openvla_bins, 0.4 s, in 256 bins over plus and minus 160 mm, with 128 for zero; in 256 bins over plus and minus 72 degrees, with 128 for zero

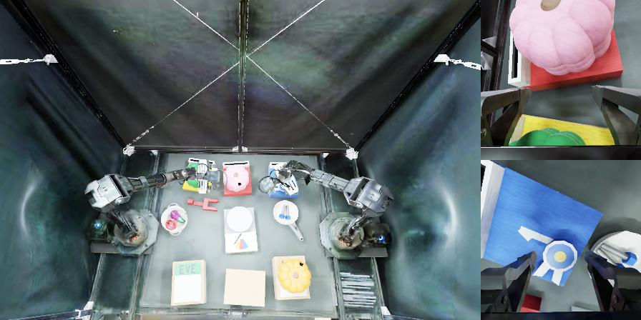R 206 125 1240, -1 45 90, 39 82 -41, 63. L -111 84 1253, 64 10 76, -1 99 -12, 65. Camera 1244, 1 -44 -90

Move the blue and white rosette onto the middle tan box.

128 128 131 128 128 128 132 128 128 128 128 128 128 255
